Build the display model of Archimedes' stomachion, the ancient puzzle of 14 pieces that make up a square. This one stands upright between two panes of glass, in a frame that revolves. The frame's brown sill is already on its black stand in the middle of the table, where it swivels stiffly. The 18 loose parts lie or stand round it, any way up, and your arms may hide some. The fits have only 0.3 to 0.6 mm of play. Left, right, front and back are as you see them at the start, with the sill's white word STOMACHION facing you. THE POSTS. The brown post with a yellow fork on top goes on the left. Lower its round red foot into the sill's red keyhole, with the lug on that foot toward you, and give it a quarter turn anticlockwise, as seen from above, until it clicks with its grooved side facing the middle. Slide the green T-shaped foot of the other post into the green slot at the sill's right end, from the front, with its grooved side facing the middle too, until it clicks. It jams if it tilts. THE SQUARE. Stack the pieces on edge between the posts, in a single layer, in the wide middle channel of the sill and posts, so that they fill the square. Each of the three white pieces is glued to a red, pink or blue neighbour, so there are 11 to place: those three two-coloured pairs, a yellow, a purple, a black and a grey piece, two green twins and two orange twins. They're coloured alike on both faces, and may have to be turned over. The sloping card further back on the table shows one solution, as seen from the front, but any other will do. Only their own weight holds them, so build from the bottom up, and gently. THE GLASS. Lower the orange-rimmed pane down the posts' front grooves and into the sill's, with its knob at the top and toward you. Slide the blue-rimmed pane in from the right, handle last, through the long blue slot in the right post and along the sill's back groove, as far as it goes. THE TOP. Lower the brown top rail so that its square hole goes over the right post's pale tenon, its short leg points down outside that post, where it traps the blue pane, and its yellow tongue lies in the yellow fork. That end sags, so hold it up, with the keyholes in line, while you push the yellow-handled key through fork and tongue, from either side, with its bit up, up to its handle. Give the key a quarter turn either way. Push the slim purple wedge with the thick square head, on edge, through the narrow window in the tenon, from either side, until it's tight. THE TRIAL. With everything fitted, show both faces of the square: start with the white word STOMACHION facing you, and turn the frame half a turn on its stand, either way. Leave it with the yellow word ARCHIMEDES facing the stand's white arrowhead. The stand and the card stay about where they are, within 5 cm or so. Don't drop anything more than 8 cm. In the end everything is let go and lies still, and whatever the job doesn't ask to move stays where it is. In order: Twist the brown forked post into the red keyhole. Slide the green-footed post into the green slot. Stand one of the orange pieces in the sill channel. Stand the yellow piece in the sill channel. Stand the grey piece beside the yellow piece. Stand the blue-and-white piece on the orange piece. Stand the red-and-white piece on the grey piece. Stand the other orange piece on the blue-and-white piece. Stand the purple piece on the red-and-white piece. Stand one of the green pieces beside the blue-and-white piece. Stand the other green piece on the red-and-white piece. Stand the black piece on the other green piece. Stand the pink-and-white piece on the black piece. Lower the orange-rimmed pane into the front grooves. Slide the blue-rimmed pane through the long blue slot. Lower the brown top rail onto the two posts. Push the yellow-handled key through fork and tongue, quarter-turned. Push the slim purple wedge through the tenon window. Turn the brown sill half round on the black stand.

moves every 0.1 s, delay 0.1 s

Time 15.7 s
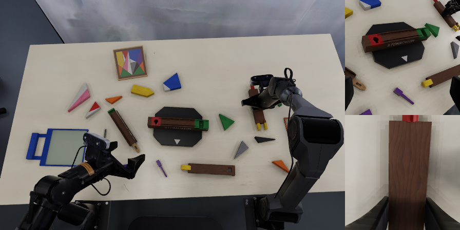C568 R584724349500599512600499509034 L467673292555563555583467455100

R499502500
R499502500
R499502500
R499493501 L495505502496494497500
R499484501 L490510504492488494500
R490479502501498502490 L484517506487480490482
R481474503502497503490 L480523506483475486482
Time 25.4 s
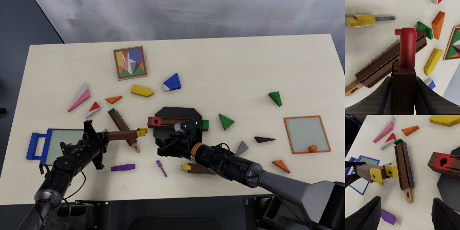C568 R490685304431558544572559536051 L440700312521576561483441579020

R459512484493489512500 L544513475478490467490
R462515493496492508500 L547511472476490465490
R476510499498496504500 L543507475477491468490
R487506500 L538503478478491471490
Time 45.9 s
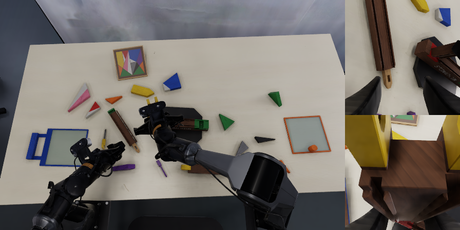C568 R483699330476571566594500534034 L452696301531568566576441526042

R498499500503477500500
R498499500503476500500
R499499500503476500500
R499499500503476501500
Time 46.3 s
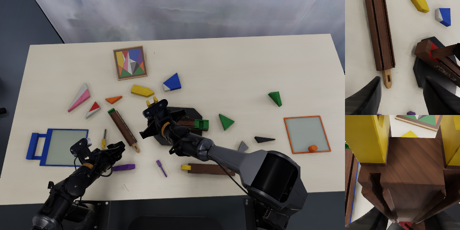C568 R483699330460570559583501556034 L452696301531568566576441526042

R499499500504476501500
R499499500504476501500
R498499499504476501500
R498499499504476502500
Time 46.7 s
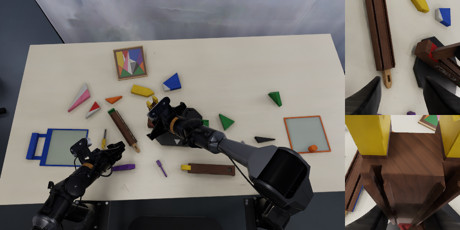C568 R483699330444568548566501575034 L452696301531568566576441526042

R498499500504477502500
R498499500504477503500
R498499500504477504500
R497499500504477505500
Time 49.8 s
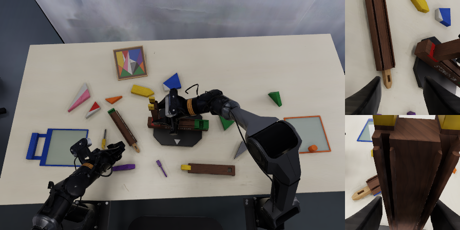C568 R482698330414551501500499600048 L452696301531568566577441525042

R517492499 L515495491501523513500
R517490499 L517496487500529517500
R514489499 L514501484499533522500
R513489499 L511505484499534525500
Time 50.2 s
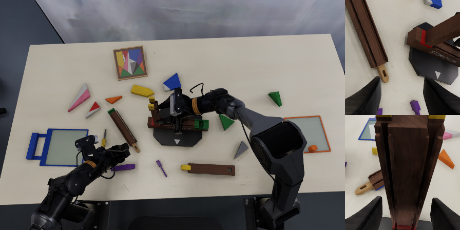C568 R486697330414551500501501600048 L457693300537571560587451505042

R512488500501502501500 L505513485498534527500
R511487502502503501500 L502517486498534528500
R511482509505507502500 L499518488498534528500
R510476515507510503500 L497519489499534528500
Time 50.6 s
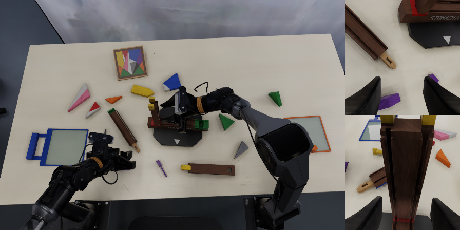C568 R489694330414550502502500600048 L459695296535582546593477471042

R513466525511516505500 L494519492499534528505
R517459533514521505500 L493519493499535528505
R526452538516527506500 L493518495498535528505
R534447541516532506500 L492517497498535528500
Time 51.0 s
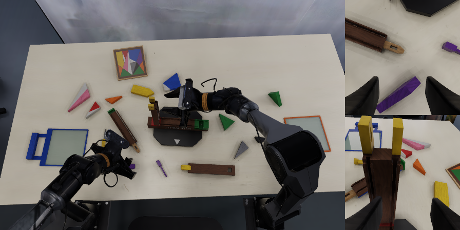C568 R492684337413545520518490598048 L458700293524591534579503438047

R545446538515535505500 L492517499499534527505
R553447534513537504500 L491516501499534527500
R563454524509538503500 L492515503499535527505
R570460516505539502500 L493514505499535527500
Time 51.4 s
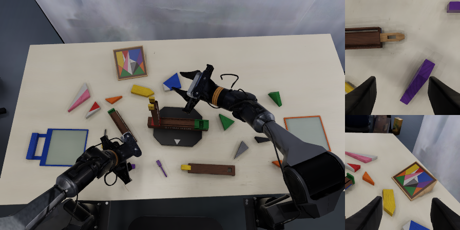C568 R505668349425533557552477582048 L457705294508596527546520414053

R575472502499538502500 L494513507499535527500
R577480492494537503500 L495512509499535527500
R574495476488533504500 L496510510499535527500
R569505464484530505500 L497509511499535527500
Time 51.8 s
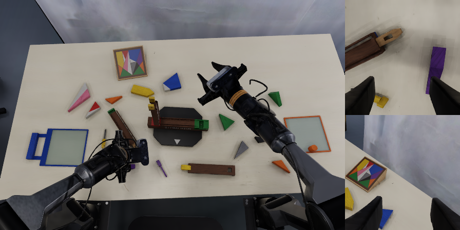C568 R527658350453532582581478555048 L456709297492596527503527404055

R556517451479524507500 L500508513500535527500
R544524443476519510500 L502508514500535527500
R526530435474511512500 L504507515501535527500
R510532430474504514500 L506506516501535527500
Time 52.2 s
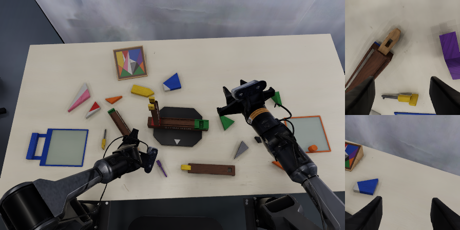C568 R545662336473547584594493534048 L457711301478592533459522412055

R495530429476497515500 L508505515501531525500
R486527430478493516500 L509504514501528523500
R479520436482490516500 L507503511501523520500
R476514442485489515500 L506502509501519517500
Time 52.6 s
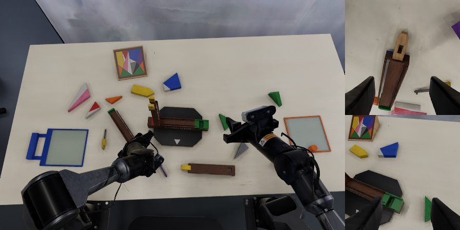C568 R545670314463563569593517534048 L461713306471585543428510432055

R478508453489489513500 L501502505501512512500
R481505461492490511500 L498502502500506508500
R487503476496493507500 L495502500500502505500
R493501487498496503500 L494501499499501504500
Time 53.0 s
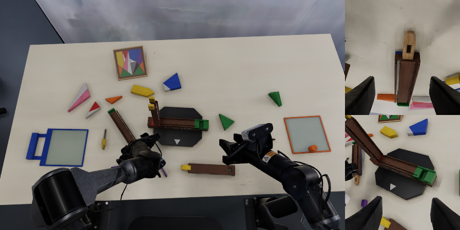C568 R539673299448564556585534540048 L464713308469582548419504442055

R498500494 L494501499499500504500
R499501496 L494502499500500504500
R499501496 L495502499500500503500
R499500496 L497501499
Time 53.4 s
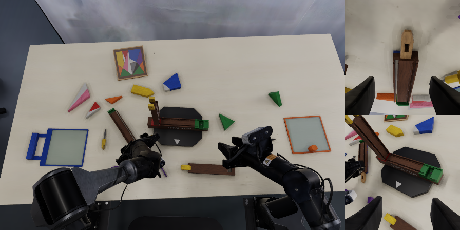C568 R538672298446563555584535542048 L463713308468582548418502442055

R500501497 L498501499
R500502498 L498501499
L498501499
hold
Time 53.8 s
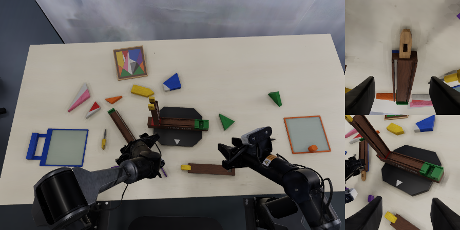C568 R538673297446564554584536542048 L463713308467581548418501443055

hold
hold
hold
hold
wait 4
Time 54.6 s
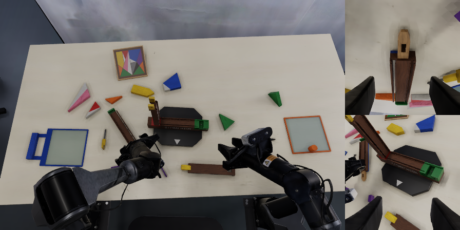C568 R538673297445563555583536542048 L462713308467581548418500443055

hold
hold
L497507505
L494515509
L493520511499500500500
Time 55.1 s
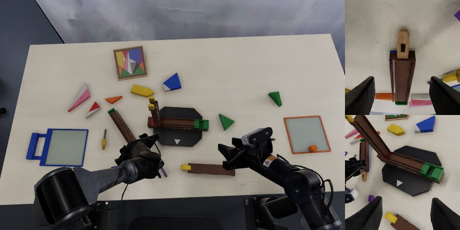C568 R538673297445563555583536542048 L461714309466581548418500443055

L494521511
L496518510
L497515509499501498500
L499510506
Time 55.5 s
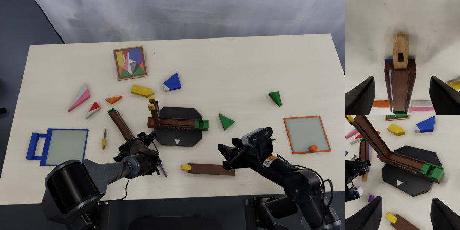C568 R538673297445563555583535542048 L459720312465581548418498443055

L499509505
L499508505
L499509505
L498510505
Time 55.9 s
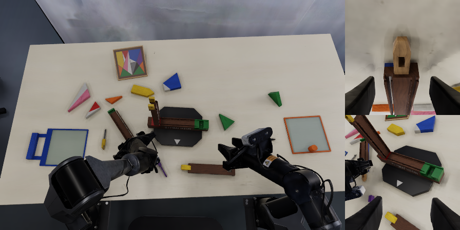C568 R538673297445563555583535542048 L458722313466581548417499444055

L498510505
L499508504
L500505502499499498460
L501503501499499498460
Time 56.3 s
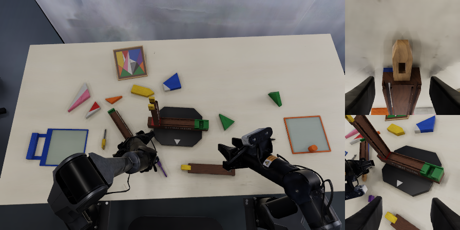C568 R538673297445563555583535542048 L457724314466581548417499444049

L501502500499499498460
L501502500499499498467
L501502501499500498467
L501502500499500499467
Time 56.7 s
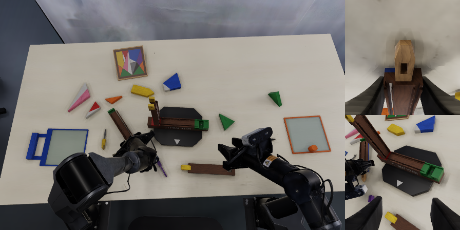C568 R538673297445563555583535542048 L457724314466581548417499444034

L501502500
L502502500
L502502500
L502502500
L501502500
L501501500
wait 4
L500492500
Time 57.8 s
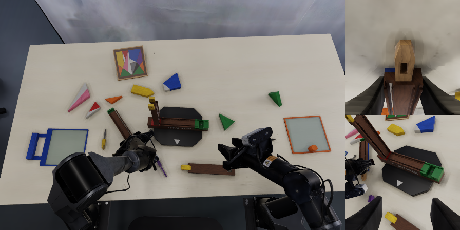C568 R538673297445563555583535542048 L457724315466581548418499443034

L499483501501500501490
L498475500501497500490
L498467499502495499490
L494455496501491499490
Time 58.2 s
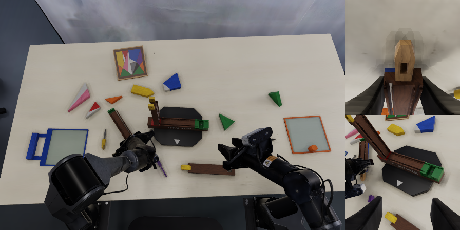C568 R538673297445563555583536542048 L457722314467583546418499443034

L490447491500488499490
L493447478493483493490
L498450466486480488490
L512462460480479482490
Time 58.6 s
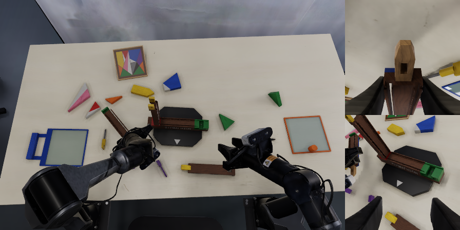C568 R538673297445563555583536542048 L458709311468586539426502433034

L524473458477480478490
L538479462477481474490
L546480467477482472490
L554475475479483470490
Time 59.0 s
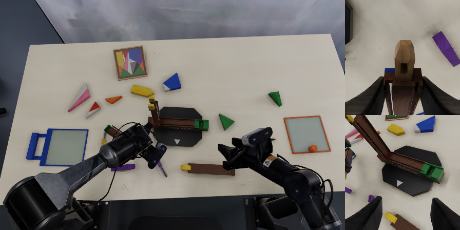C568 R538673297445563555583536542048 L468701301487598512444503417034

L559472480479483468490
L562468487480484467490
L563465492481485467490
L563459499482487466490
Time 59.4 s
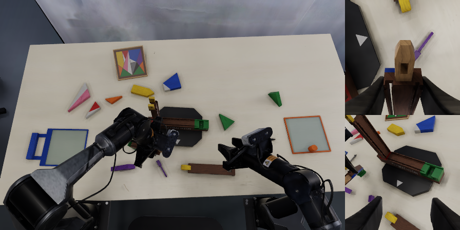C568 R538673297445563555583536542048 L487694298524597494463503407034

L564455504483488464490
L563454513486490463490
L561455518488490462490
L554470525491491466490
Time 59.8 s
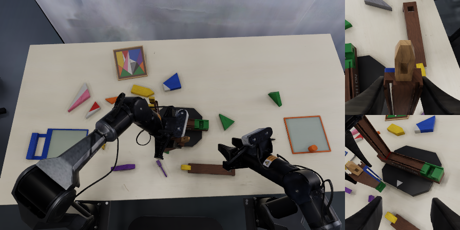C568 R538673297445563555583536542048 L507683302560579486479499402034

L547485528494491469490
L535497526497493477490
L526502523499493482490
L515499511499496489490
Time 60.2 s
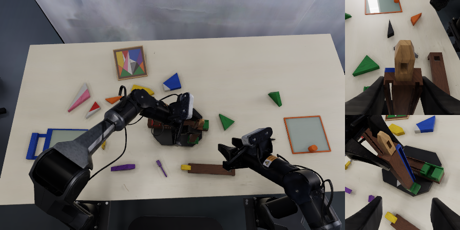C568 R538673297445563555583536542049 L521682314582557492490499400034

L508495500499499494490
L504491494499501497490
L502490492499502497490
L502490492499502497490
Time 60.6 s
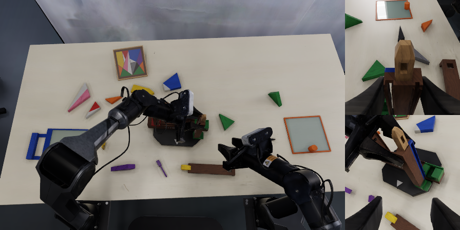C568 R538673297445563555583536542049 L523684317585553495494500400034

L502490491499502497490
L502491492499502498490
L501492492499502498490
L501493493
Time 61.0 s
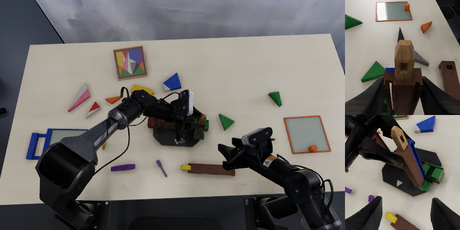C568 R538673297445563555583536542049 L523683317585552495495500400034

L501496495
L501498497
hold
hold
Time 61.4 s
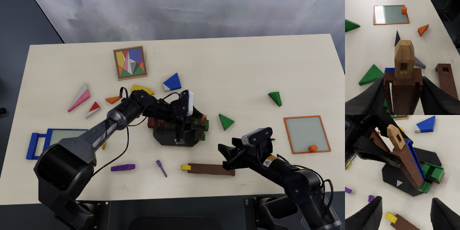C568 R538673297445563555583536542049 L523681316586551494493499400034

hold
L500499501
L501499503500500499490
L501498504
L502497505501501498490
L502497506
L502497508
L501499510
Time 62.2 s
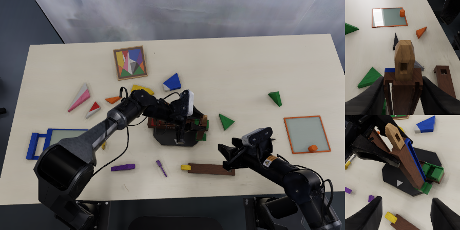C568 R538673297445563555583536542049 L524680315587550493492499400034

L500501511
L500502510
L500503509
L500503507
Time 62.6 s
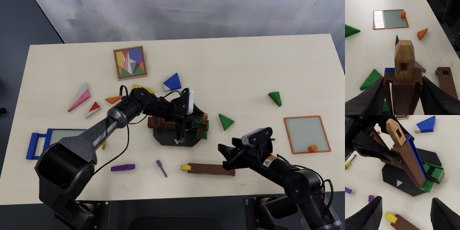C568 R538673297445563555583536542049 L524679316587549493492500400034

L499503507
L499502506
L499502506
L499502505
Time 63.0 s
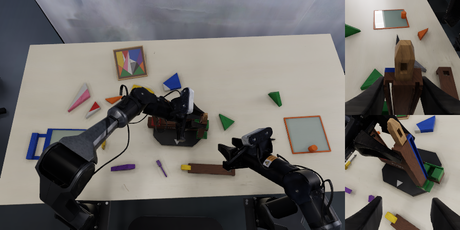C568 R538673297445563555583536542049 L524680317587549493492500400034

L500502504
L500501502
hold
hold
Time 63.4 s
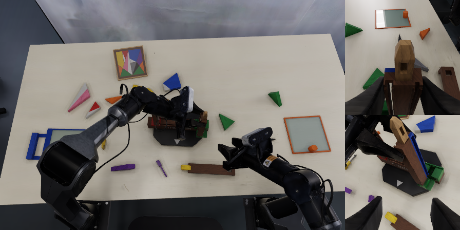C568 R538673297445563555583536542049 L524680318587549493493500400034

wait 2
L500501501
L499501501
L499501502
L499501502
L499501502
hold
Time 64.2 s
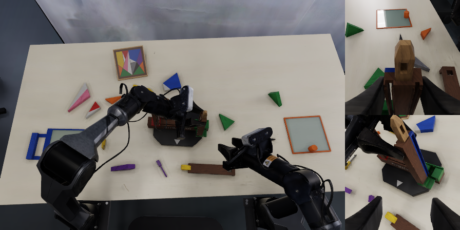C568 R538673297445563555583536542049 L524680319587549494493500400034

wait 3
L500501501
L500500502
L500500503
L500500504
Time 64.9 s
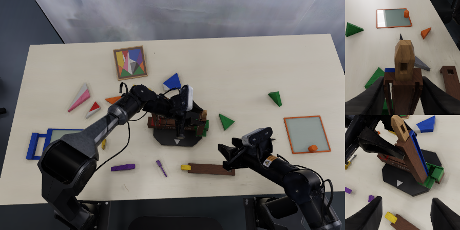C568 R538673297445563555583536542049 L524680319587549493492500400034

L500500505
L500500505
L500499506
L500499505
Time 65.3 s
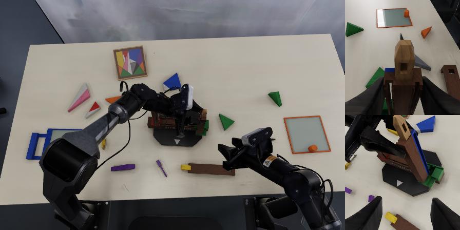C568 R538673297445563555583536542049 L524681320587549493492500400034

L500499504
L500499502
hold
hold
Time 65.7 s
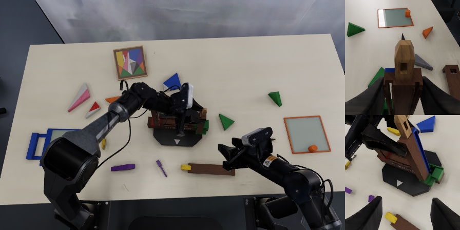C568 R538673297445563555583536542049 L524681321587549493492500400034

hold
L500498506502499500490
L500498511503499500490
L500498511504499500490
L500498511503499500490
L500498510
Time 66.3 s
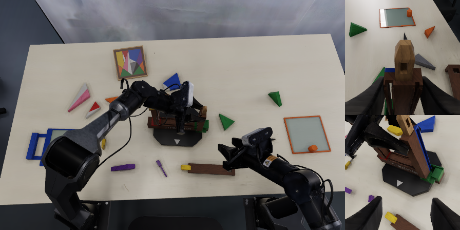C568 R538673297445563555583536542049 L524681323587549494492501400034

L500498512
L500498512
L500498513503499500490
L500498513503499500490
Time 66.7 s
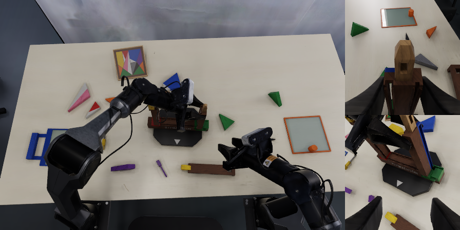C568 R538673297445563555583536542049 L524681325587550493492501400034

L499498510
L499498507
L499498506
L499498506
